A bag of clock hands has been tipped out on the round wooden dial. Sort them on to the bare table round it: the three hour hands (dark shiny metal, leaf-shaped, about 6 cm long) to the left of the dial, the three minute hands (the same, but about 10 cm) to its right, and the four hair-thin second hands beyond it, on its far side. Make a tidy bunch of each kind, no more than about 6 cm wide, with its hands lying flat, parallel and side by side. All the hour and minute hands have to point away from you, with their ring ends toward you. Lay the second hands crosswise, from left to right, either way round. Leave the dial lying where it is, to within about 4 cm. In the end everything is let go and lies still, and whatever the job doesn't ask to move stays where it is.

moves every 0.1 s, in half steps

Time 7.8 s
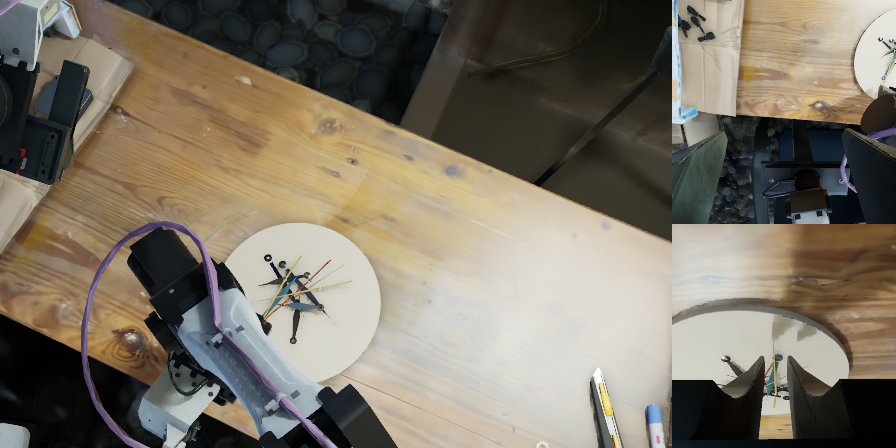C570 R477771316500600499413501549017 L433699346516587546594501467087

R490506491
R495506493
R501508497
R506512500501502497500
R511514502
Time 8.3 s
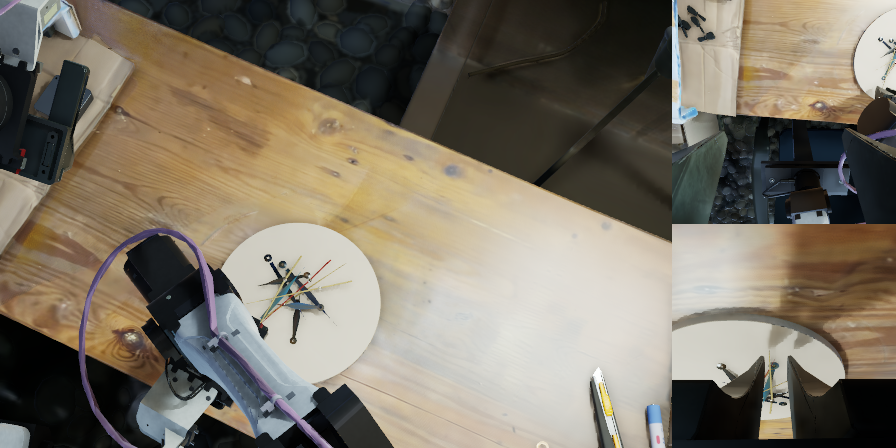C570 R476773316500600500413500548017 L433699346516587546594501467087

R511512502
R511512500
R506512500
R506510500
R506506500
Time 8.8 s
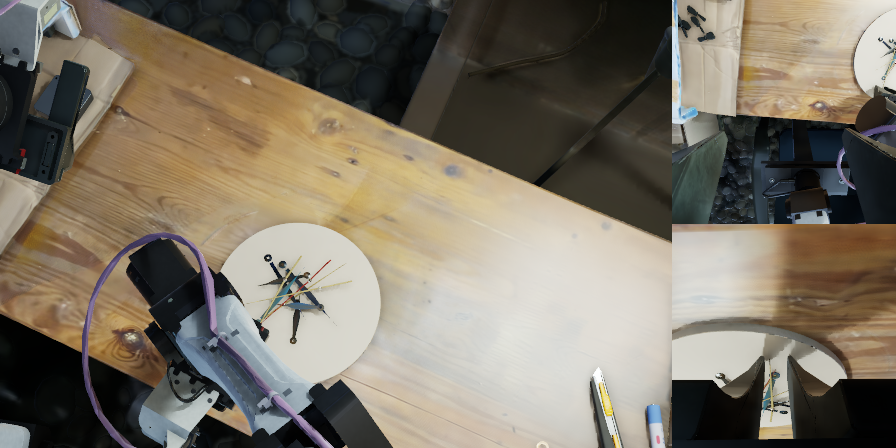C570 R477775316500600500413500548017 L433699346516587546594501467087

R507502502
R507500502
R507500502
R507500502
R505500502
R505500502
R505500502
hold
R503500501499502498489
R503500501499502498489
hold
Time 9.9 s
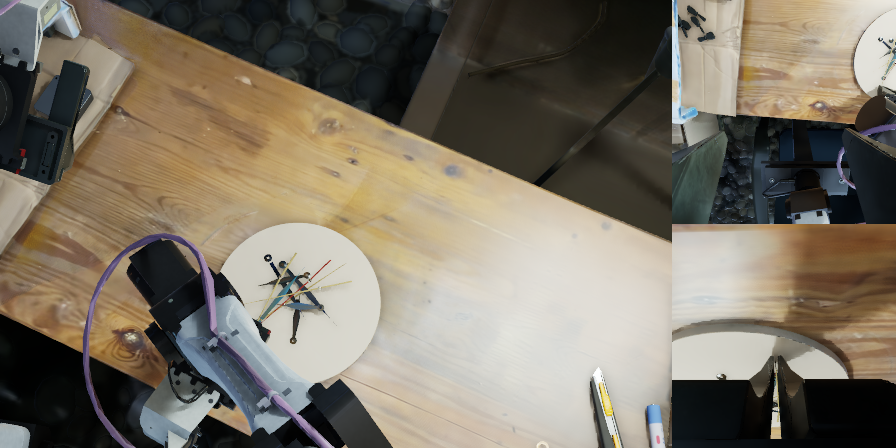C570 R477775316501600500412501548002 L433699346516587546594501467087

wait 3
R498486505503502503500
R495472508506502506500
R495460508509502507500
R495448508512502509500
R504438501512516510500
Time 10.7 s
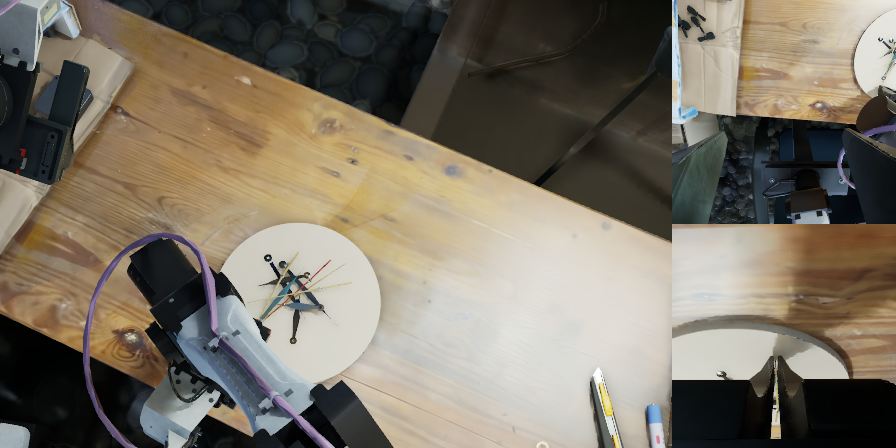C570 R477774316500600501413499549002 L433699346516587546594501467087

R516430492513532512500
R516444492510530509500
R512464491505520507500
R504478494504510505500
R504480494503506503500
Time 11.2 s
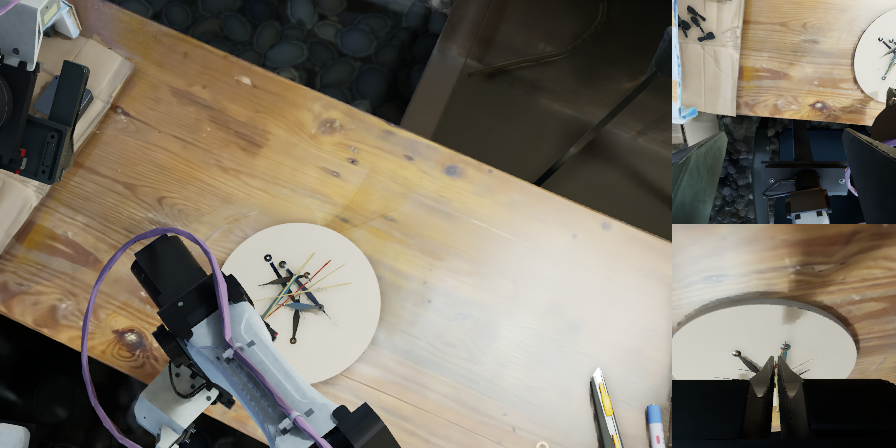C570 R479769315497600504419495559002 L433699346516587546594501467087

R502480495503504503500
R501478497504504505500
R499480498504502505500
R499486498
R500494500
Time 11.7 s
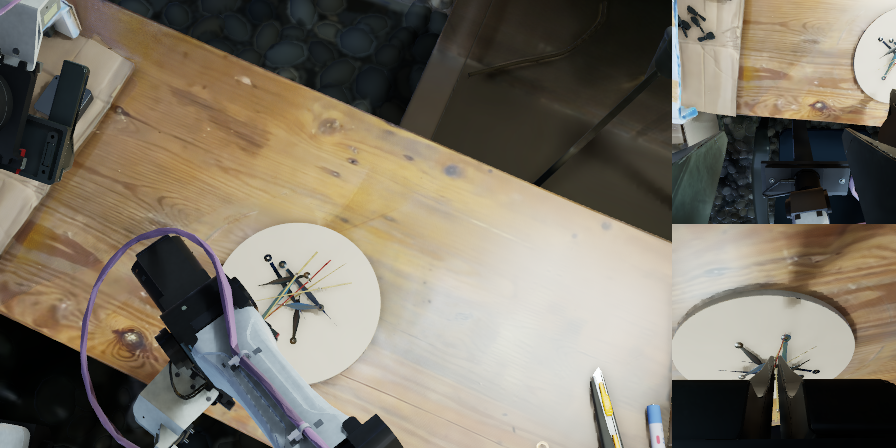C570 R479766315496600506420493560002 L433699346516587546594501467087

hold
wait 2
R500502500497546503500
R500502500496594506500
R497500503495632508500
R491502510495650510500
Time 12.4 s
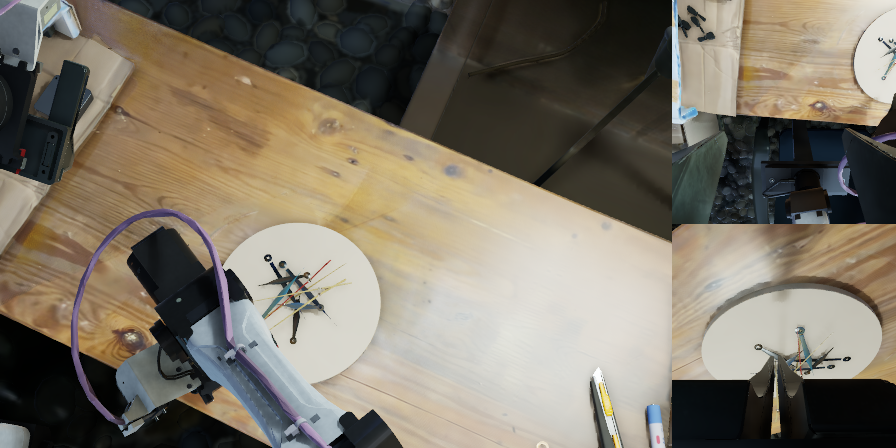C570 R480765314496600506452493587002 L433699346516587546594501467087

R492506507493660511500
R493508505493664511500
R491508503493666511500
R486508503493666511500
R484508504493666511500
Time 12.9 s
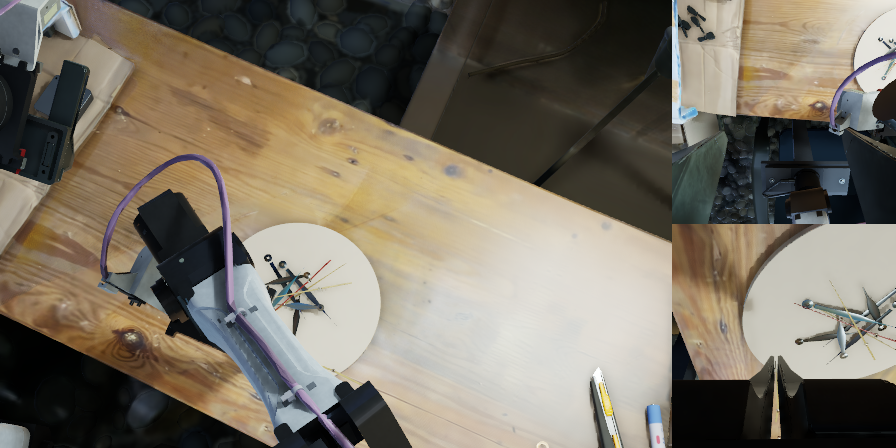C570 R482765314497600505548496588002 L433699346516587546594501467087

R483506506493666511500
R481506507494666513500
R480506509494666513500
R479508507494666513500
R479508507494664513500
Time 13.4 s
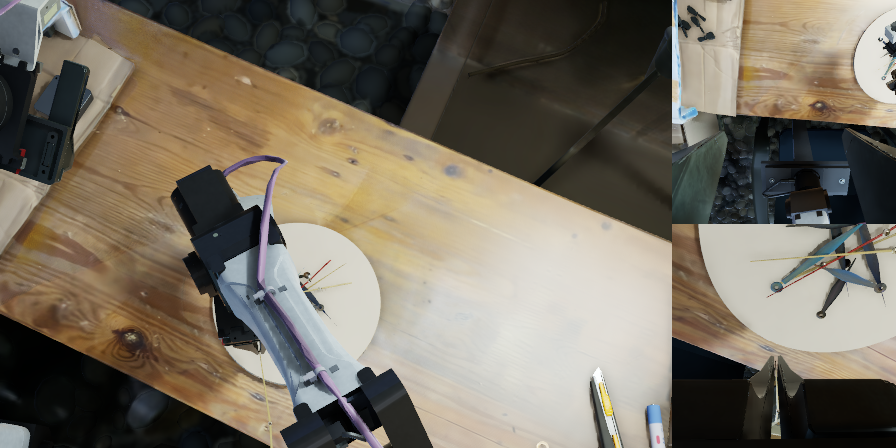C570 R482766314498600504600501504002 L433699346516587546594501467087

R482506504492664513500
R481496507497666514500
R481490511499666515500
R481488513499666515500
R505490537500628511500
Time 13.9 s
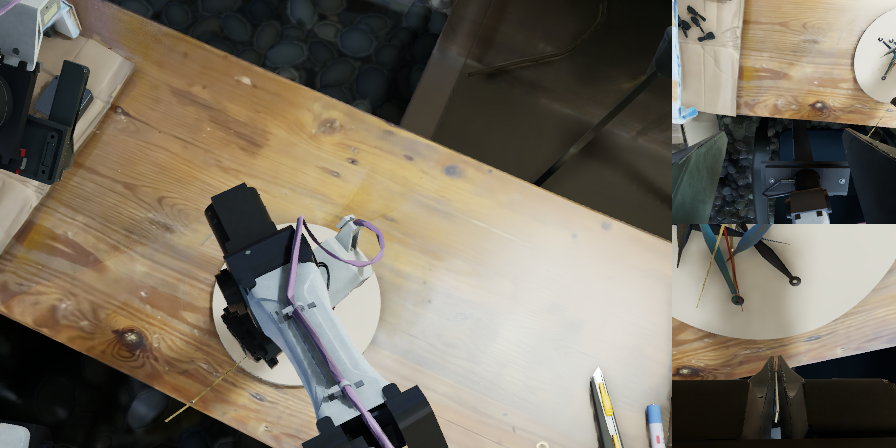C570 R481767313498600503557504418002 L433699346516587546594501467087

R526492561499592509500
R544494576501562504500
R545494584503544503500
R542500583503534501500
R547506579500530500500
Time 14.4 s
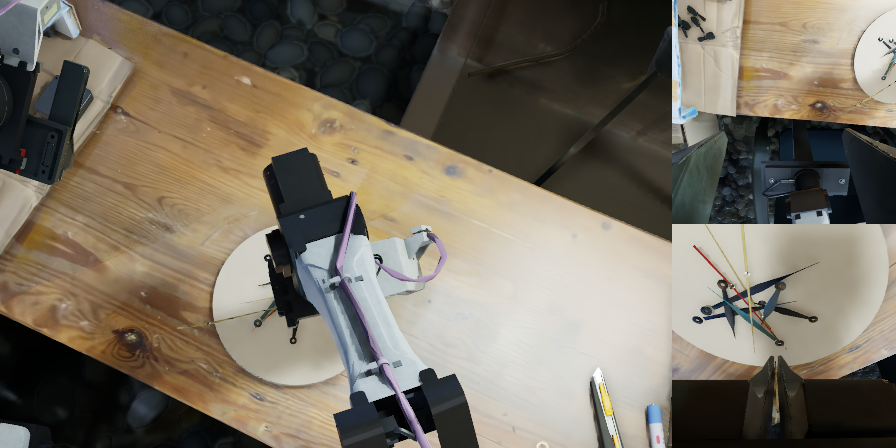C570 R491765326497600505520505402002 L433699346516587546594501467087

R549508578500530500500
R551506582502528499500
R550508580502528499500
R553508581502528499500
R554510580501528497500
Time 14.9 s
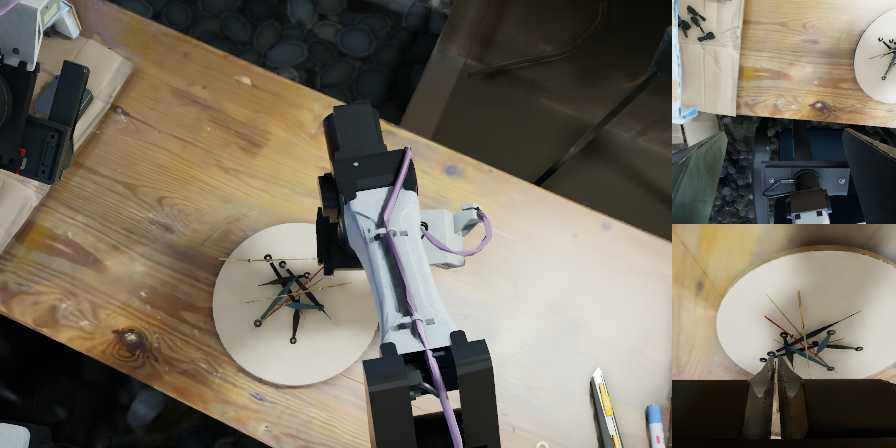C570 R503764340498600505499505400002 L433699346516587546594501467087

R554510580501528497500
R554512580501528497500
R557514582501528497500
R559516581503528497500
R557524577502532495500
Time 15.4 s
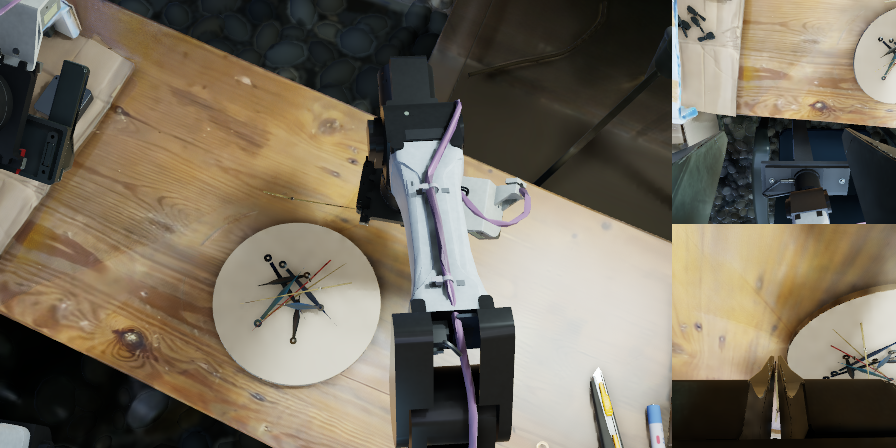C570 R514765354499600505480505402002 L433699346516587546594501467087

R552526568502532495500
R543528559501528496500
R528524541501520496500
R516534526501510496500
R506540517501504496500
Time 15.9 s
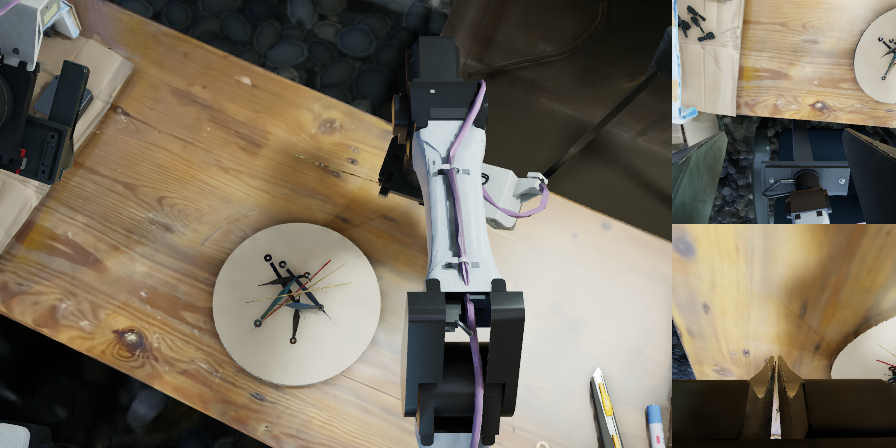C570 R520767361500600506466506406002 L433699346516587546594501467087

R504546511
R505552507
R504558499495500498500
R504556499495500498500
R503552497492500496500
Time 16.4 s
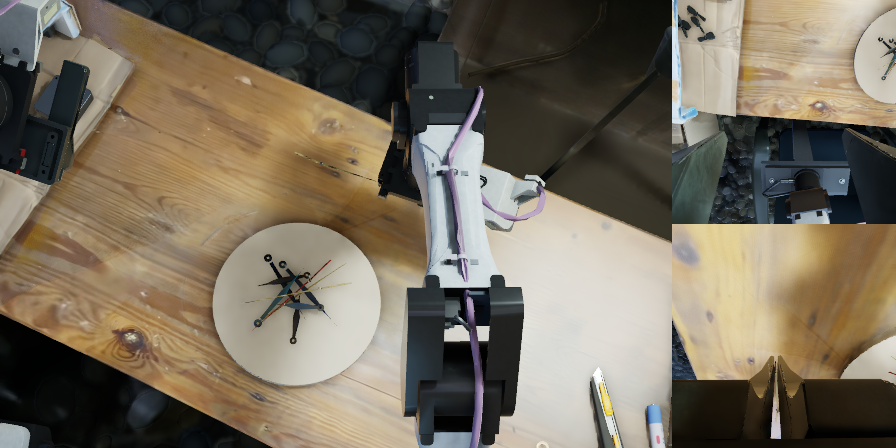C570 R520770362500600508466507406002 L433699346516587546594501467087

R504548499494500496500
R504550501
R504548499
R504544499495500498500
R504540499495500498500
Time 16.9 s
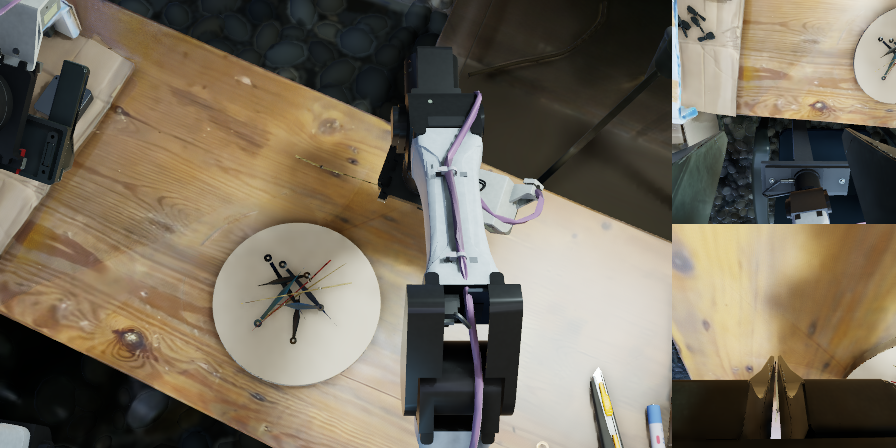C570 R521772362501600508466507406002 L433699346516587546594501467087

R502536499495500498500
R502536499495500498500
R502536499495500498500
R504530499
R502518499
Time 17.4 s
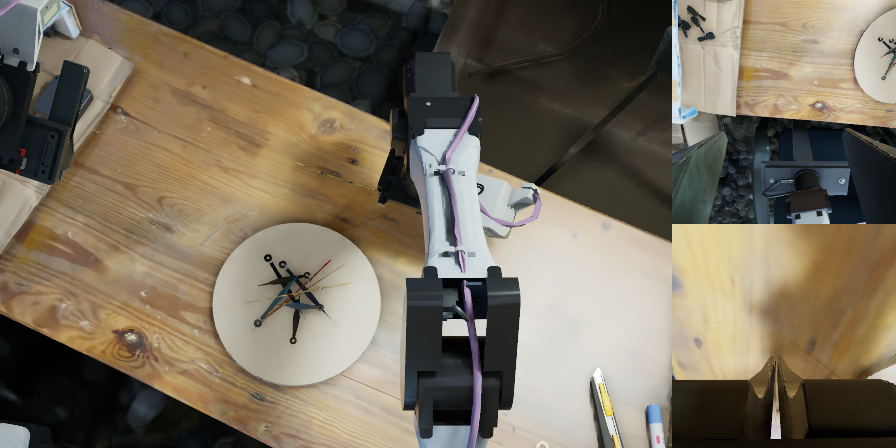C570 R521777362501600505466505406002 L433699346516587546594501467087

R501504502
hold
hold
hold
R498500501500500500508
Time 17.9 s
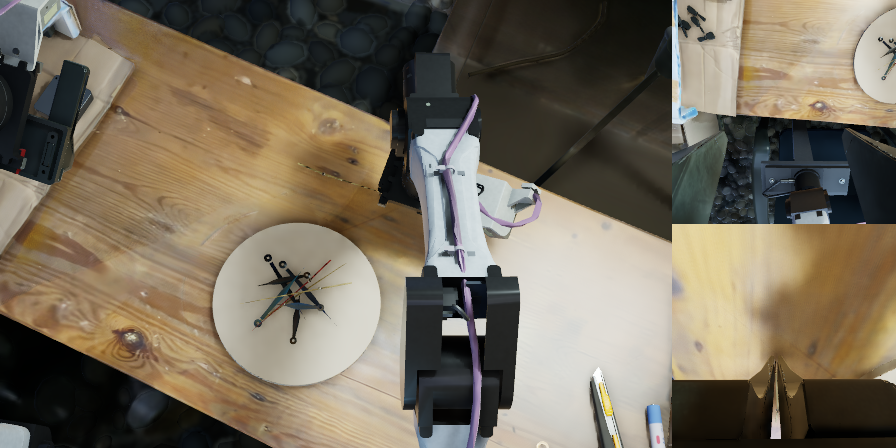C570 R521777362502600505466506406003 L433699346516587546594501467087

R498500501500500500508
R498500501500500500506
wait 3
R499474504504500501500
R499450509511500500500
R498424507513500500500
R499400504517500500500
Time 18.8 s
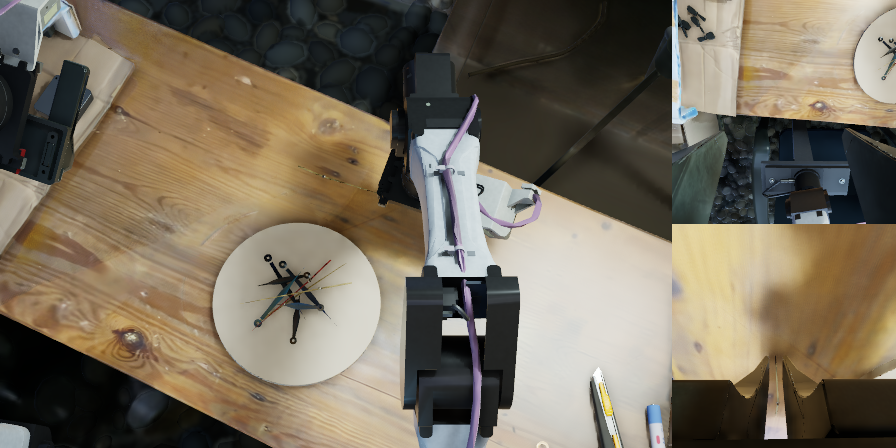C570 R521776362502600505465505406010 L433699346516587546594501467087

R488392483515486499505
R474396463510474498505
R464424436499462498500
R456452424495454498500
R449468418493450498500
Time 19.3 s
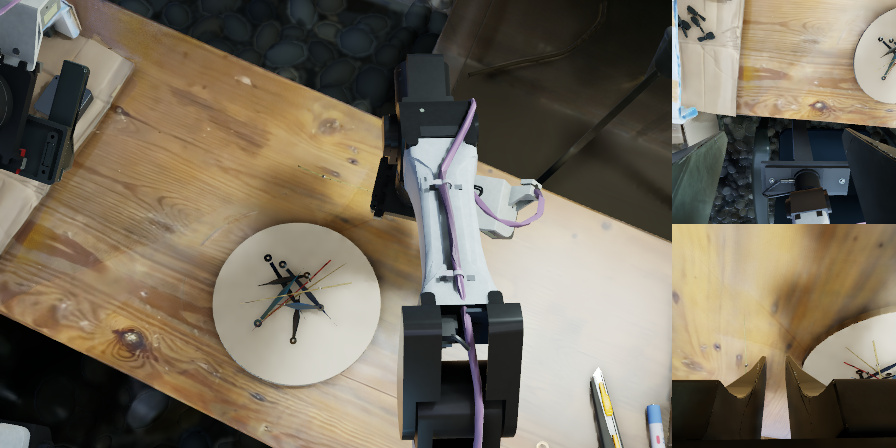C570 R517767353502600504479505402014 L433699346516587546594501467087

R451470418496450499500
R453468423498450501500
R452470426499450503500
R447478436499448504500
R445488441498446505500
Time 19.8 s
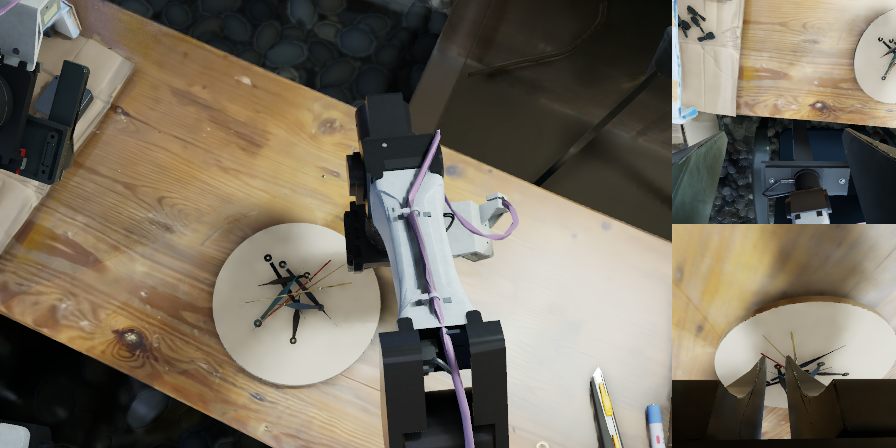C570 R509768337502600496508496400014 L433699346516587546594501467087

R457484462500458506500
R472494480505472507500
R485504493507484508500
R487502492505490507500
R491500493505494507500
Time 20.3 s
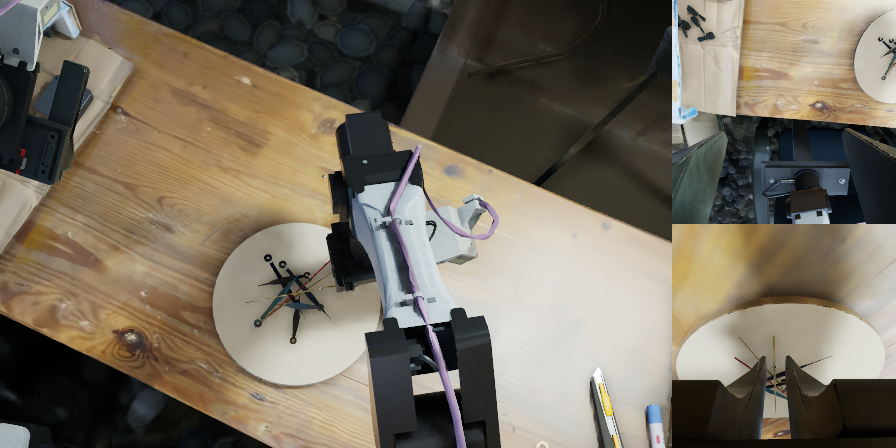C570 R506773334502600496520495402014 L433699346516587546594501467087

R493502498505496507500
R496500495502496506500
R497500497502498506500
R499502496502498506500
R501506496500498506500
